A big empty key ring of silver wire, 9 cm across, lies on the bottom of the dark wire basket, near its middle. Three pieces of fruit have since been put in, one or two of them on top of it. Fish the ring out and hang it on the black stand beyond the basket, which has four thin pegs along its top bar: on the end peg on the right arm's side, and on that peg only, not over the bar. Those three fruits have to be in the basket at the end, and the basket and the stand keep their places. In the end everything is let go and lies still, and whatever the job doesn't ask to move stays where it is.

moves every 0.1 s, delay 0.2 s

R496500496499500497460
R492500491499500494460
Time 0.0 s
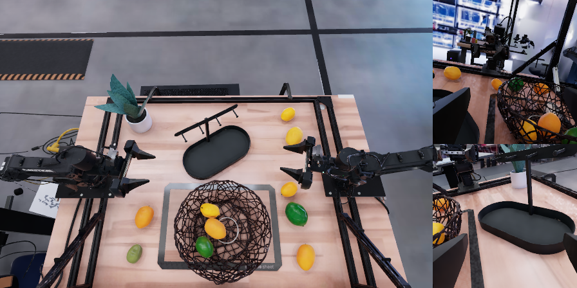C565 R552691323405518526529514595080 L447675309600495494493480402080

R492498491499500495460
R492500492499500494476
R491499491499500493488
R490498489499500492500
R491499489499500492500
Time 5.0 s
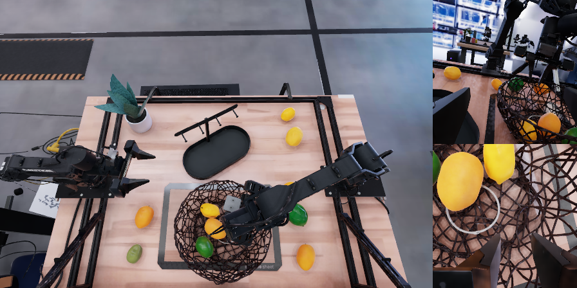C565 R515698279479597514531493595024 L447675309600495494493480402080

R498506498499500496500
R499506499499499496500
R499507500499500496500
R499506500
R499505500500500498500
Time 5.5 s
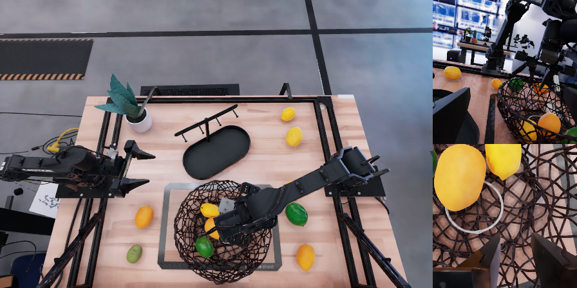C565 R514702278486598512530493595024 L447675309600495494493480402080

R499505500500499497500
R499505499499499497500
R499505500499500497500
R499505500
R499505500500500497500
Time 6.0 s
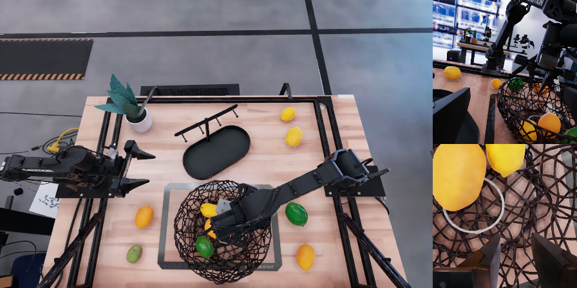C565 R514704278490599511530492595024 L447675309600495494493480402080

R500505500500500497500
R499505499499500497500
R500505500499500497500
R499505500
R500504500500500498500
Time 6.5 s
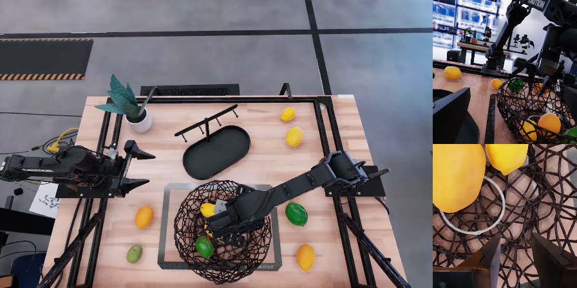C565 R514707278494599511530492595024 L447675309600495494493480402080

hold
hold
hold
hold
hold
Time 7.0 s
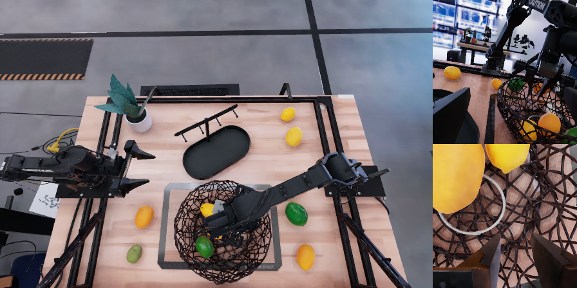C565 R514707278496599511530491595024 L447675309600495494493480402080

R497505500500498500500
R494510499500497500500
R492513499501497500500
R492513499501497499500
R494513499
R496513500500498500500
R497513500
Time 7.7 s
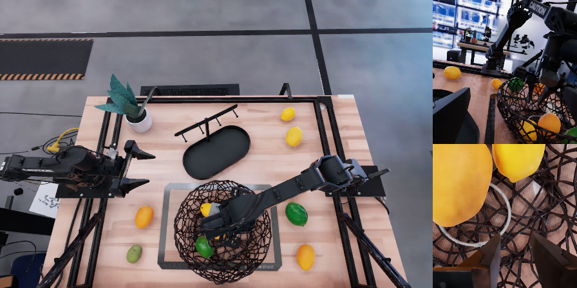C565 R511713277496599511525490596024 L447675309600495494493480402080

R497512500500498500500
R497511501
R498510501
R499508501
R500507500
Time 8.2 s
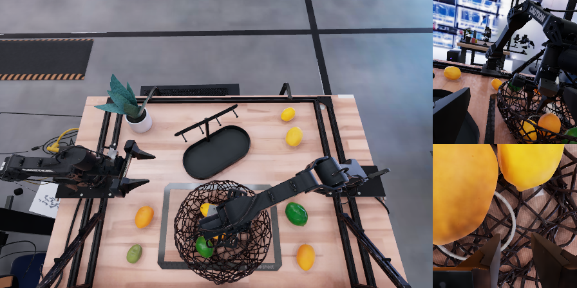C565 R509719278495599511523491597024 L447675309600495494493480402080

R500507500
R500507500
R500506500
R500506501
R500506501
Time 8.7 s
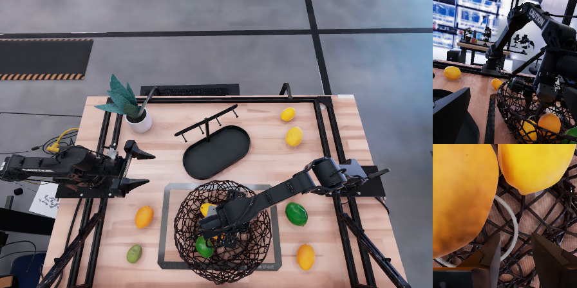C565 R509722278495599511523491597024 L447675309600495494493480402080

R500506501
R500505500
R500506500
R500505500
R500505501
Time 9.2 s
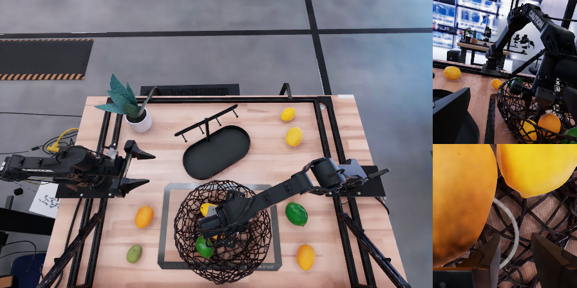C565 R509724278495599511523491597024 L447675309600495494493480402080

R500505501
R500506500
R500506501
R501506501
R502505501
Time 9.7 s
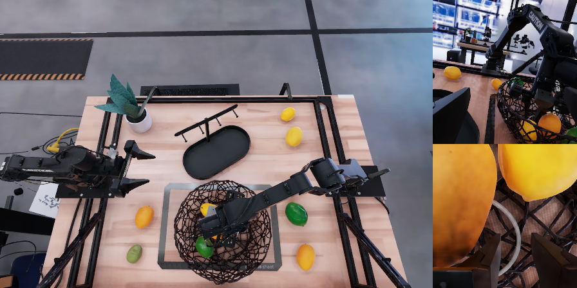C565 R508726278494599510523491597024 L447675309600495494493480402080

R503505501
R503505501
R502505501
R502505501
R502504501
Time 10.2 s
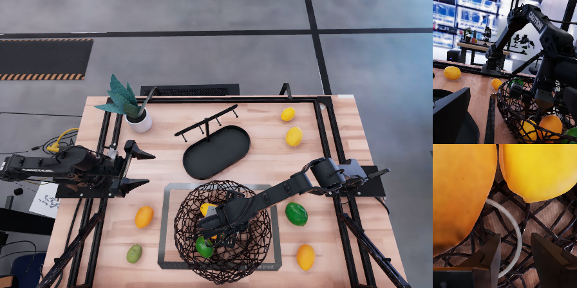C565 R508726278494599510523492597024 L447675309600495494493480402080

R502504501
R502504501
R502504501501500499476
R502504501501500499476
R501504501501500499487
R500498503
R501500502
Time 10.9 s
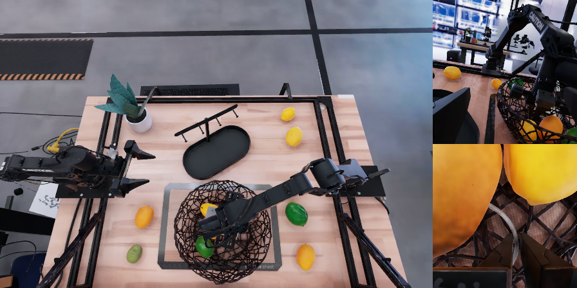C565 R507726277493599511522491597005 L447675309600495494493480402080

R502502502
R501501501
R502502501
R501502501
R501502501
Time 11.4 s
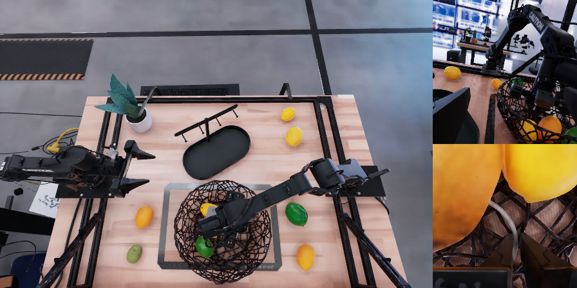C565 R508726278495599511523491597005 L447675309600495494493480402080

R503499500500500497496
R505496500501500495496
R507494498501500493496
R509494497501500492496
R510493496500500493497
R511492496500500493497
R510487496500500495497
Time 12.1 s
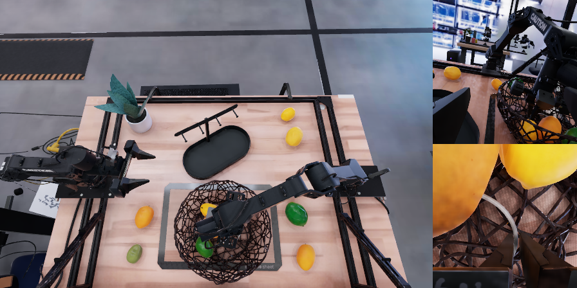C565 R512724278507599513521486597004 L447675309600495494493480402080

R510484496
R507476497504502505497
R505469498508503510497
R501464500511504513497
R498461501511504514497
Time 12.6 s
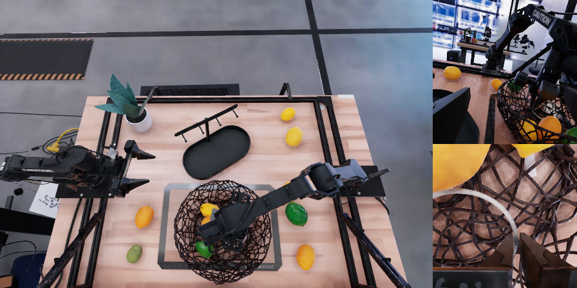C565 R516715276505598518523482596004 L447675309600495494493480402080

R495463502511504514497
R493464503510504514497
R495478502506503509497
R498491501502501504497
R500498501
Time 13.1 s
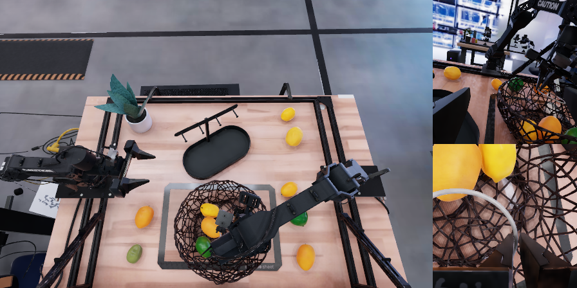C565 R513699276486593535533471590004 L447675309600495494493480402080

hold
hold
R500498499
R500498499
hold
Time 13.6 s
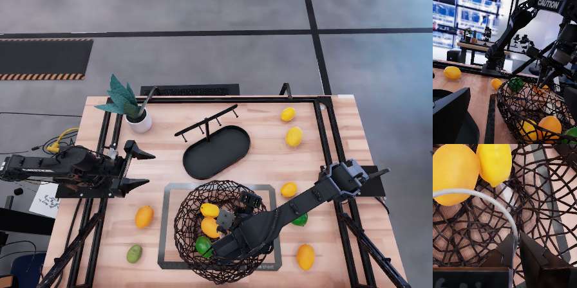C565 R513699276485593535533471590004 L447675309600495494493480402080

hold
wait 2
R503489514505501503497
R508478526509502507497
R508480525508502507497
R506490517505502504497
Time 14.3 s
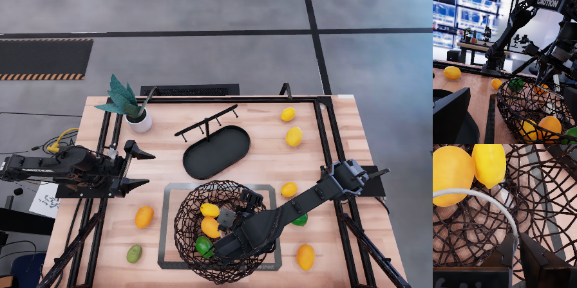C565 R514694281481590540535467588004 L447675309600495494493480402080

R505495513504501503497
R505495513504501503497
R505495514504501503497
R505494514504501503497
R505494513504501503497
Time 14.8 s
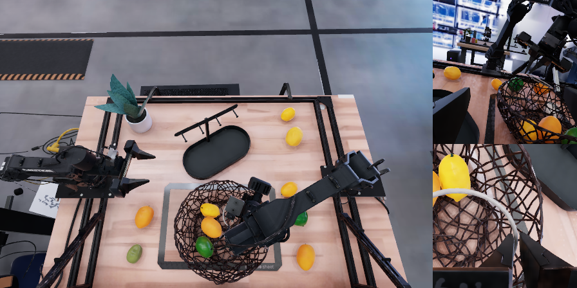C565 R517690289476585547538463585004 L447675309600495494493480402080

R503496509503501502497
R504497510503501502497
R505497513504501502497
R505496514504500503497
R505496514504501503497
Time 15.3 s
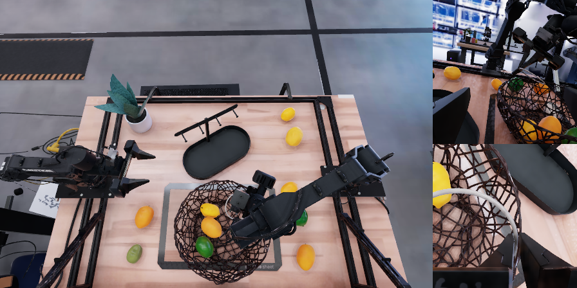C565 R519688294473581553541460582004 L447675309600495494493480402080

R505496514504501503497
R505496514504501503497
R505496515504501503497
R504497510503500502497
R504498510503500502497
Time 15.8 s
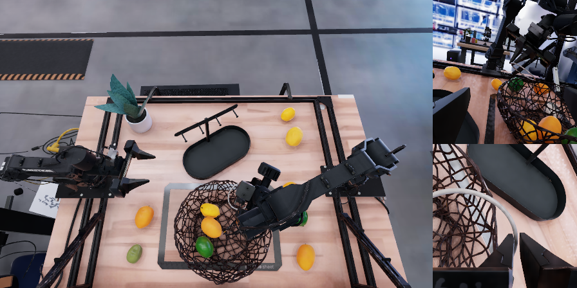C565 R521686301470576558544458579004 L447675309600495494493480402080

R504498512504501502497
R505498515504501503497
R505497515504501503497
R505497514504501503497
R505497514504501503497
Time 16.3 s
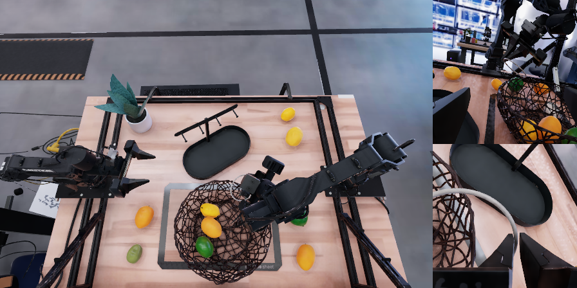C565 R523684307466570563547455576004 L447675309600495494493480402080

R505498515504501503497
R503498511503501502497
R504499510503500502497
R504498512503500503497
R505499515504501503497
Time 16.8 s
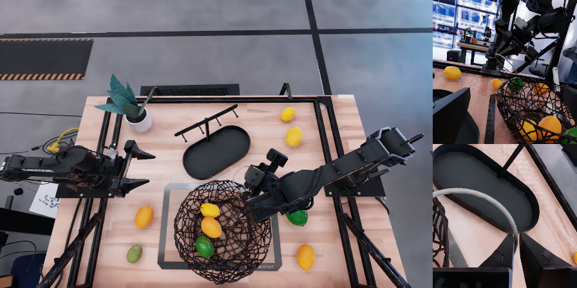C565 R525683313464565567550453573004 L447675309600495494493480402080

R504498515504501503497
R504498514504501503497
R504498514504501503497
R505498515504501503497
R504498510503501502497
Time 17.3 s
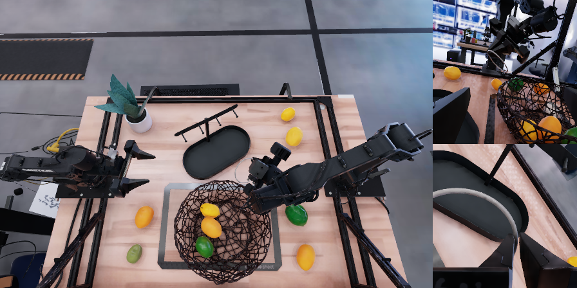C565 R527682321461558571553450569004 L447675309600495494493480402080

R503499510503501502497
R503500513504501502497
R504499516504501503497
R504498515504500503497
R504499515504501503497
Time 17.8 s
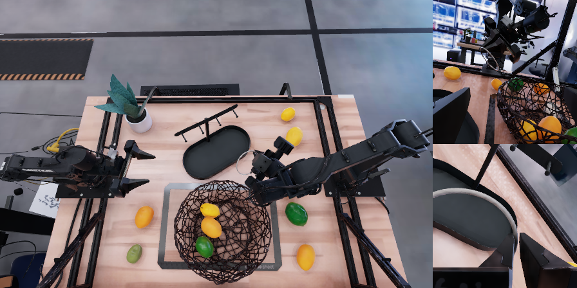C565 R529681327460552575556449565004 L447675309600495494493480402080

R503499515504501503497
R504499515504501503497
R502499509502501502497
R502500509503500501497
R502500512503501503497
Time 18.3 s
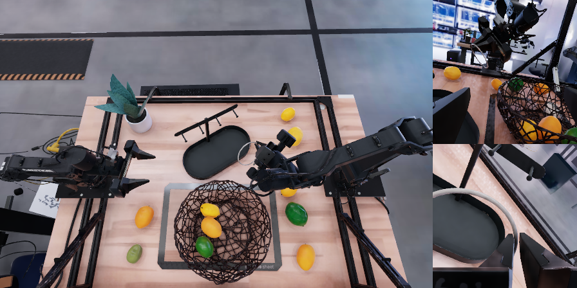C565 R530681334458546578559448562004 L447675309600495494493480402080

R503500515504501503497
R502499515504501503497
R502500515504501503497
R502500512503501502497
R502501511503501502497
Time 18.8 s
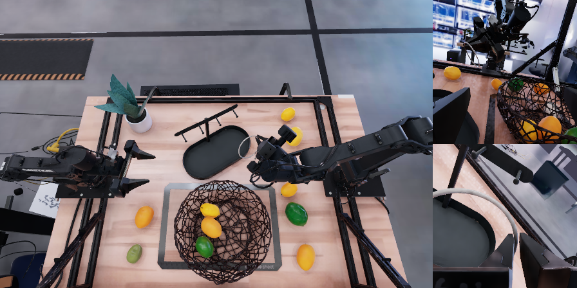C565 R531681340457539581562447558004 L447675309600495494493480402080

R501501511503500502497
R500501511503500502497
R500500510503501502497
R500501509502501502497
R500501508502500502497
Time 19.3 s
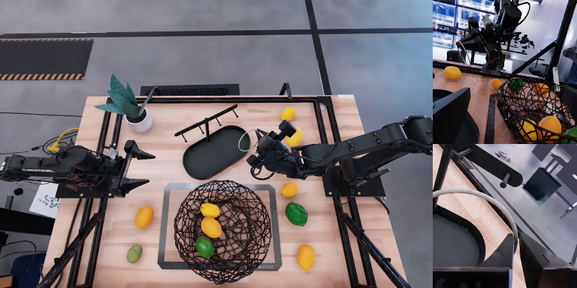C565 R531681346456533583564447555004 L447675309600495494493480402080

R501501508
R500501507502500501497
R499501506
R498502505501501501497
R499502505501501501497
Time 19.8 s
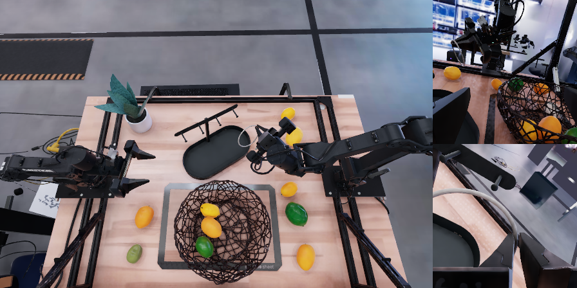C565 R531681349455530585566447553004 L447675309600495494493480402080

R499502505502500501497
R499501505
R499501505501500501497
R499502504501501501497
R499501504
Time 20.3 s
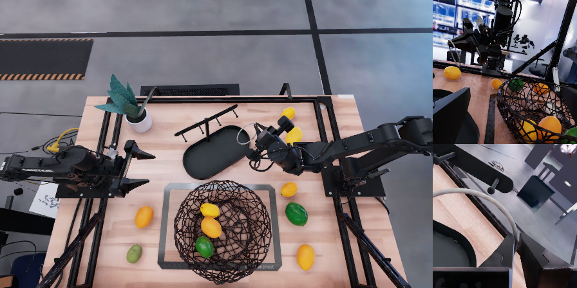C565 R531681351455527585567447552004 L447675309600495494493480402080

R499502504501500501497
R499501505
R499502505502500501497
R500501504
R500501502
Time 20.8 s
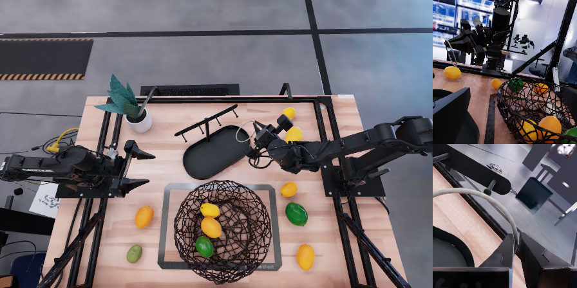C565 R530682354455525586568447551004 L447675309600495494493480402080

hold
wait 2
R497500505
R493499509
R493499510
R493499510
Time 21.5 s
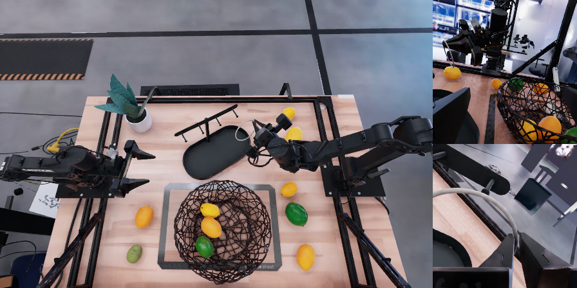C565 R529682356456524586569447550004 L447675309600495494493480402080

R493499510
R493498510
R494499510
R494499509
R495500507
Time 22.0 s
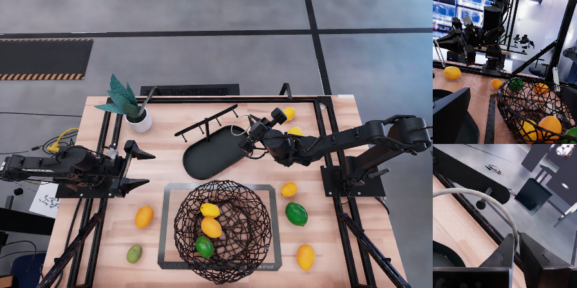C565 R526682361456524586568447550004 L447675309600495494493480402080

R496500507
R496500506
R496500506
R497500504
R497499504
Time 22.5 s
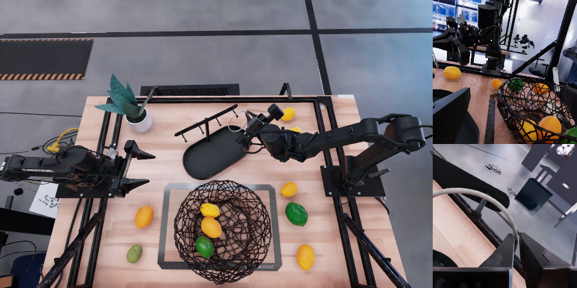C565 R524682365456525586568447550004 L447675309600495494493480402080

R498499503
R498501502
R499503502
R499504502
R499504502
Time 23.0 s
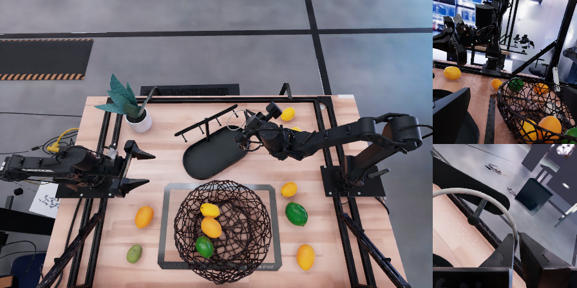C565 R523683366456525586569447550004 L447675309600495494493480402080

R499505502
R499505502
R499504503
R499504502
R499504502
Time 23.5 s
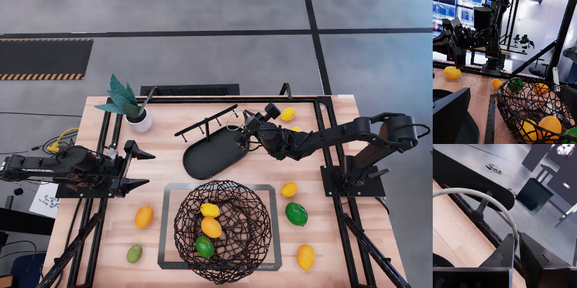C565 R522685367456525586569447550004 L447675309600495494493480402080

R499503501
hold
hold
R501502500
R501502500
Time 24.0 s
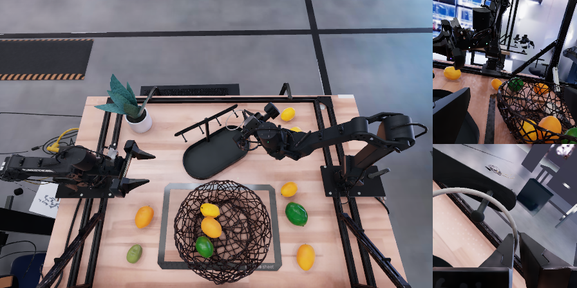C565 R522685367455524586569448550004 L447675309600495494493480402080

hold
R500501500500500499540
R500500500500500499540
R503499495500500499540
R505497489500500501540
R505498491500500500534
R505498491500500500520
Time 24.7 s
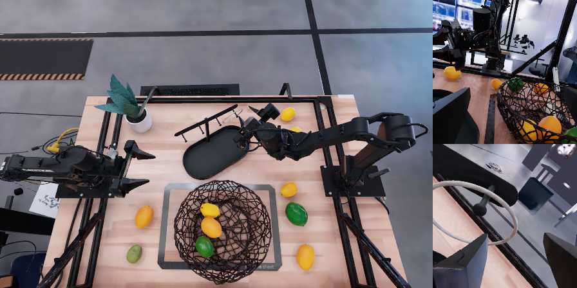C565 R523686365456525586568446551059 L447675309600495494493480402080

R506497489500500500506
R507496487
R507496487
R506497490
R507489486
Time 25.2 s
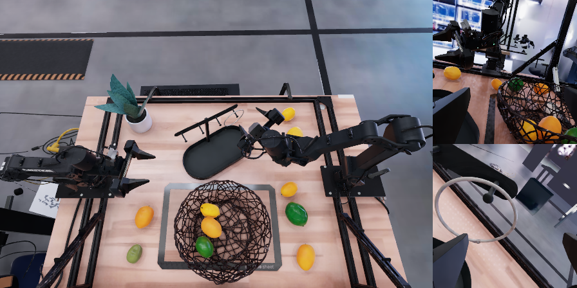C565 R526685360456525586567446550079 L447675309600495494493480402080

R510481482
R508472484
R505468491
R502478496
R500492498
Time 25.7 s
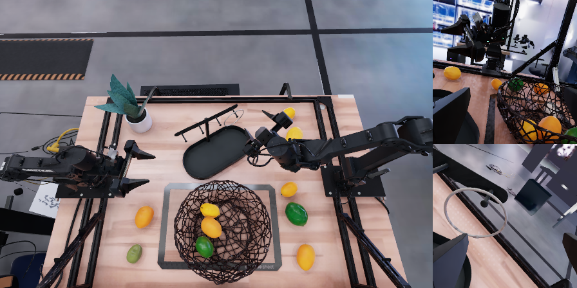C565 R529675353455525586567446550079 L447675309600495494493480402080

hold
hold
hold
hold
hold
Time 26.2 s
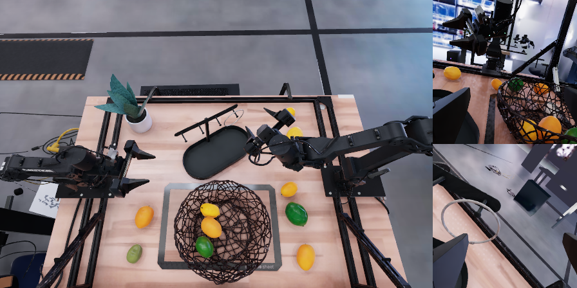C565 R529673353455524586567446550079 L447675309600495494493480402080

hold
hold
hold
hold
hold
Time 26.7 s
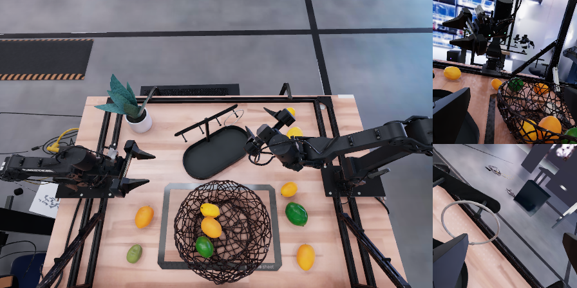C565 R529673353455524586568446550079 L447675309600495494493480402080

hold
hold
hold
hold
hold
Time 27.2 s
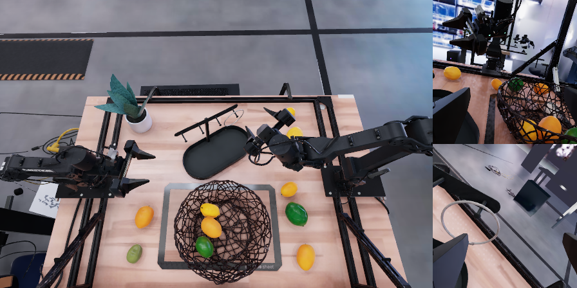C565 R529673353456524586568446550079 L447675309600495494493480402080

done
